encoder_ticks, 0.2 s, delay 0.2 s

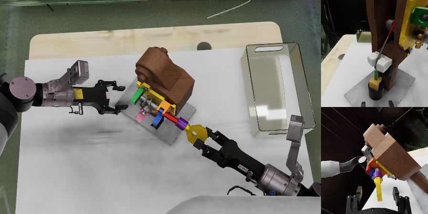R joints 24 62 -94 -109 91 -39 23, 284 -39 233, 57 82 0, 55 -38 -74, 62. L joints -51 36 99 -39 -61 -32 -57, 443 164 76, 12 -87 -48, -99 -15 2, 48. Camera 112 64 964, 32 -1 -95, -3 -100 0
2321,2750,981,806,3082,1602,2305,62,1468,2459,3174,1603,1354,1682,1401,48

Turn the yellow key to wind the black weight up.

2323,2748,974,809,2966,1563,2227,64,1468,2459,3174,1603,1354,1682,1401,47
